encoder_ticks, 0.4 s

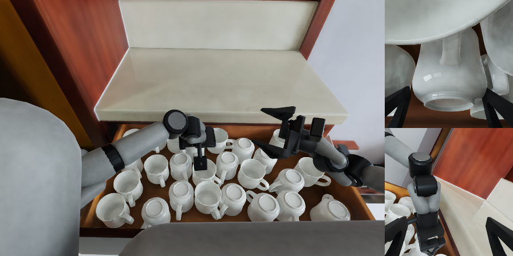R joints -2 76 -31 -113 29 -59 -28, 411 -131 272, 29 94 18, 81 -34 48, 88. L joints -25 31 -48 -108 -87 -30 -72, 517 33 78, 45 4 -89, -9 100 0, 77. Torso joints 703. Base. Camera 64 57 624, 70 -2 -72, -1 -100 1
2029,2912,1699,757,2379,1374,1733,88,1764,2399,1497,823,1061,1707,1228,77,703,0,0,2048

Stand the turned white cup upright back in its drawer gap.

2029,2912,1699,757,2379,1374,1733,88,1763,2399,1498,823,1060,1704,1228,27,703,0,0,2048
